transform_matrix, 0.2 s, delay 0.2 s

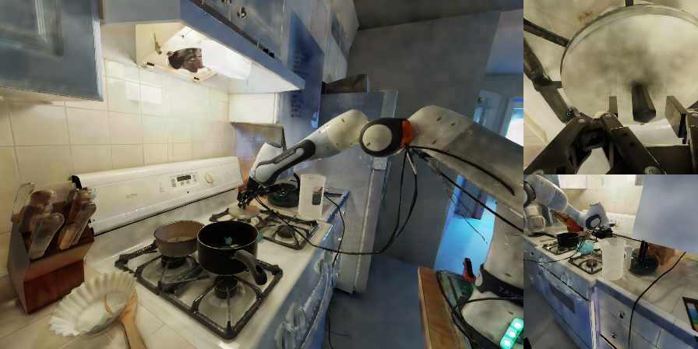R 863 -111 58, 46 -5 -89, 12 99 0, 50. Camera 271 677 413, 53 -83 -20, -84 -55 6
matrix: -0.882 0.123 0.455 0.863 0.111 0.992 -0.053 -0.111 -0.458 0.004 -0.889 0.058; gripper: 0.050

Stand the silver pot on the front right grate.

matrix: -0.884 0.127 0.449 0.827 0.114 0.992 -0.056 -0.056 -0.453 0.001 -0.892 0.127; gripper: 0.088
